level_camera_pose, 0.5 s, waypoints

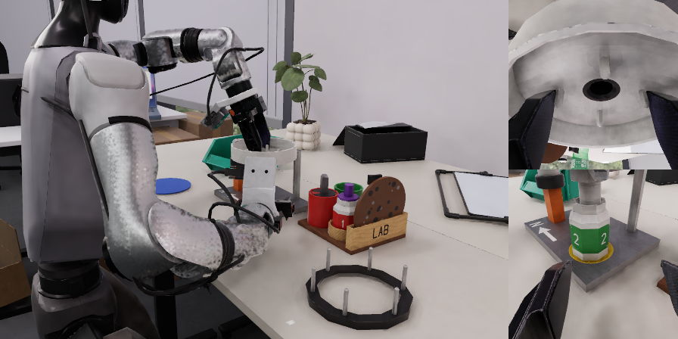R 25 271 710, 18 12 98, 98 -2 -18, 63. L 16 198 802, 40 91 -11, 23 2 97, 63. Camera 327, 0 29 96, 100 0 0
R506568427518512598598498482063 L504550450540591489523502597063

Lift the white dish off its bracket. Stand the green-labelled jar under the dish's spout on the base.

R516562412532522592595498468023 L504550450539591490524501597050
